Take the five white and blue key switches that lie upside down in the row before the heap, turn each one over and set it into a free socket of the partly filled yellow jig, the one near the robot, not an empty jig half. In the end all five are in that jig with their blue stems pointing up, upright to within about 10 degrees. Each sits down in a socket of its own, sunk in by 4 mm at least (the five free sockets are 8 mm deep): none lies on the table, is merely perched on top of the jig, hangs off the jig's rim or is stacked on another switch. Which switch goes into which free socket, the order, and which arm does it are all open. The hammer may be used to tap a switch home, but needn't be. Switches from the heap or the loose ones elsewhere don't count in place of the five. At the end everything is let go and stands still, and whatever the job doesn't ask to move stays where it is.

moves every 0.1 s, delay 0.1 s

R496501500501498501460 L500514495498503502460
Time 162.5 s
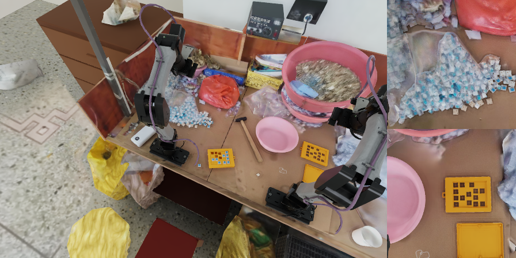C557 R646659356519589542590502456090 L490658431520588542591499458090

R491502500502496502460 L500529490495505504460
R488502500503494503460 L499535486494506505460
R481502500505490505475 L498534485496507505474
R476501500507487506485 L500532485498509504483
R473501500508486506500 L500533484498509504500
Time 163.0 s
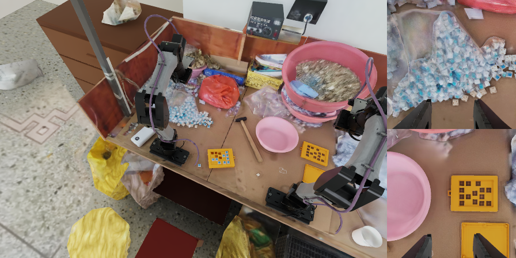C557 R643660356514589544591505460028 L489671427518593533589499454027

R471501500509485507500 L501534484497510505500
R470501501509484507500 L501535485497510505500
R470501501509484507500 L501536485497510505500
R470501502509484508500 L500537485497509505500
R469501502510483508500 L500537485497510505500
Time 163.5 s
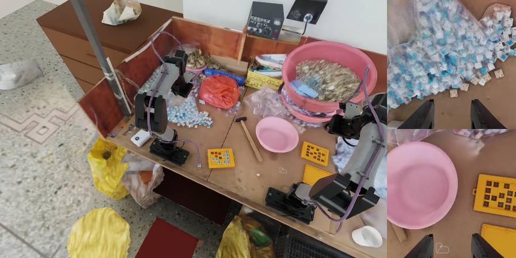C557 R634662355500586552596515475026 L489687420515596523584500446025

R470500502510484508500 L500535486497509505500
R468500501510483508500 L500536486497510505500
R467500501511483508500 L500536487496510505500
R469500501510484508500 L500533488496509505500
R468500501510483508500 L500532489496509505500
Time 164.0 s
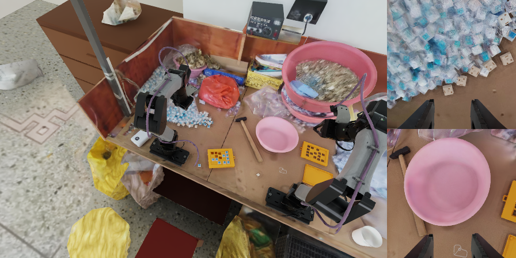C557 R625664355483580558596526493026 L489703414511598514578500437025

R469498501510483508500 L500531490495509505500
R470499501510484508500 L499529490495509505500
R475497501508487506500 L499520493496507504500
R476497500508488506500 L499517494496506503500
R477496500508488506500 L499515495496506503500
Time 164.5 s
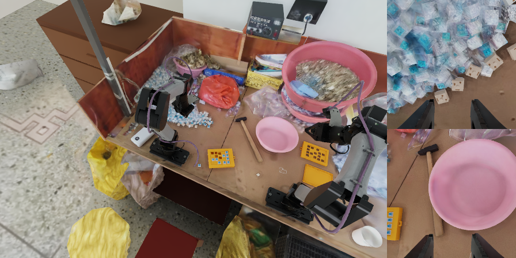C557 R617666356469573560594532509026 L489714411506600508572501431025

R477498499507489506500 L499516492495506504500
R479497499506490506500 L499514492495506504500
R480497499506491505500 L498511492496505503500
R481497499506491505500 L498510492496505503500
R481497499505491505500 L498510492495505503500
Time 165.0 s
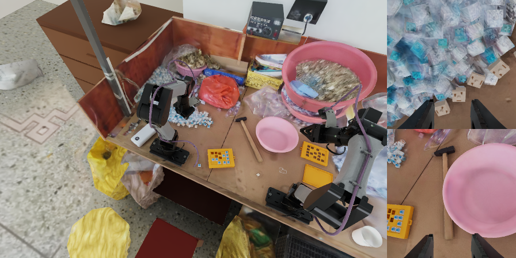C557 R613667356461569561592535518026 L490719411504600505569501428025

R484496499505492505500 L498508492495504503500
R486497499504493504500 L497507492496504503500
R486498498504494504500 L498505492496504503500
R488497498503495504500 L498505492496503502500
R489497498503495504500 L497504491496503502500
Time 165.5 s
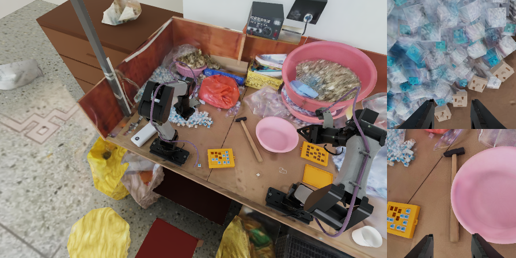C557 R610667356457566561590537524026 L490721411502600503567501426025

R491496499503496503500 L497503492497502502500
R491496498502496503500 L497502491497502502500
R491497498502497503500 L497502491497502502500
R491497498502497503500 L497502491496502502500
R491497498502497503500 L498502491496502501500
R492497498502497503500 L498502491496502501500
R492497498501497504500 L498502491496502501500
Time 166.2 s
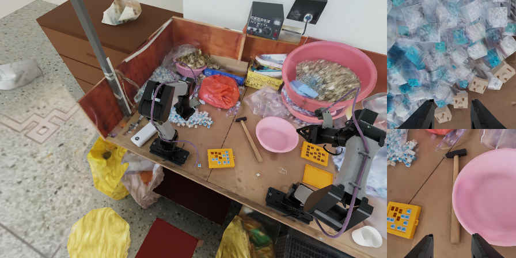C557 R609667356456566561590536526026 L490721411502600503567501425025

R493497498501497503500 L497502491496502502500
R493498498501497503500 L497502491497502502500
R494498498501498503500 L497502491497501502500
R494498498500498502500 L498502491497501501500
R494499498500498502500 L498501492497501501500
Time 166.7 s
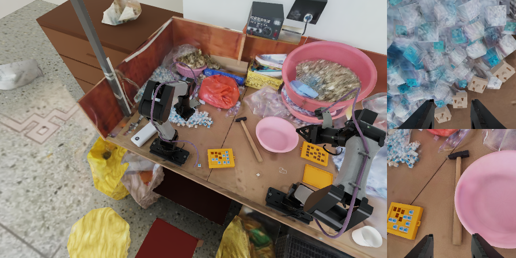C557 R609666356455565561589537527026 L489722411502600503566501425025

R494499498500498502500 L498501493497501501500
R495499498 L498501493497501501500
R495499498 L498501493497501501500
R495499498 L498501493497501501500
R495499498 L498501493497501501500
R495499498 L497501493497501501500
R496499498 L498501494
R496499498 L498500495
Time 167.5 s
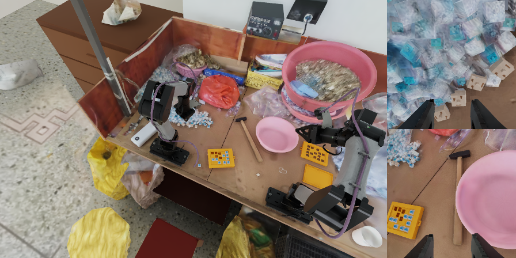C557 R608666356454564561589537527026 L489722410501600502566500425025

R496499498 L498500496
R497499498 L499500497
R497499498 L499500497
R497499497 L499500497
R497499498 L497504496499498501500
R497499498 L496508495499497501500
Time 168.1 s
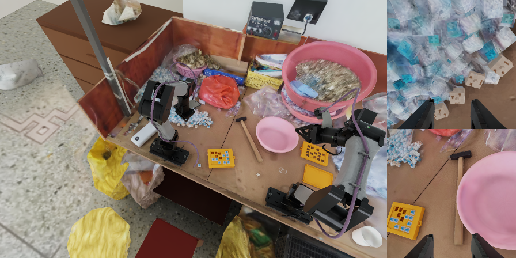C557 R608666356454564561589537528026 L489722410501600501565500424025

R497499498 L496510494499496501500
R497499498 L497509497501496500500
R497499498 L499506501502496499500
R497499498 L499505502502495499500
R497499498 L499505503502495499500
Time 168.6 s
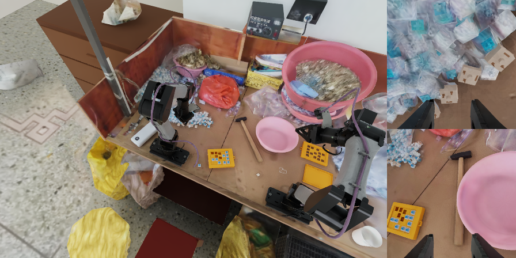C557 R608666356454564561588538528026 L488725406500600498566499425025

R498499498 L498507501502494499500
L498506501502495500500
L499503503502495500500
L500500505502496499500
L500500505502496499500
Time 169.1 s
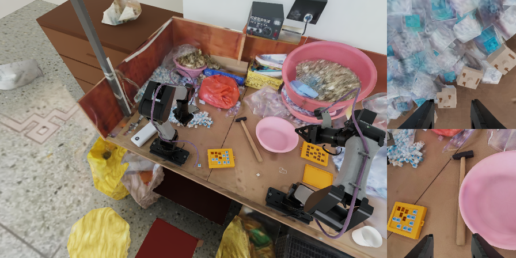C557 R607666356453564561588538528026 L487727406500600499567499426025

L500500504502496499500
L500500504502497500500
L500500503501497500500
L500500503501497500500
L500500503501497500500
L500499503501497500500
L500499503501497499500
L500499503501497499500
L500499503501497500500
L500500503501497500500
L500499503501497500500
L500499503501497500500
L500499503501497500500
L500499503501497499500
L500499502501497499500
L500499503501497500500
L500499503501497500500
L500499503501497500500
L500499503501497500500
L500499503501497500500
L500499503501497499500
L500499503501497499500
L499500503501497500500
L497500504501496500500
L497500504501496500500
L498500503501496500500
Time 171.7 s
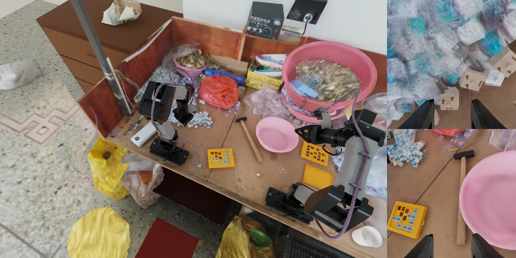C557 R607666356452564561588538529026 L487727406500600499568499427025

L499500503
L499500503
L499500503
L499500503
L500500503
L500500503
L500500502
L500500502
L500500502
L500500502
L500500502
L499500502
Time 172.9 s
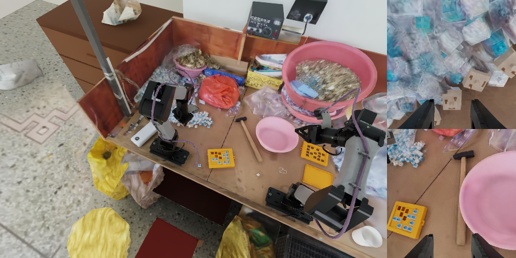C557 R607666356453564561588538529026 L487727406500600499569499428025

hold
hold
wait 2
L500501500500501500500
L500503500
L500505500
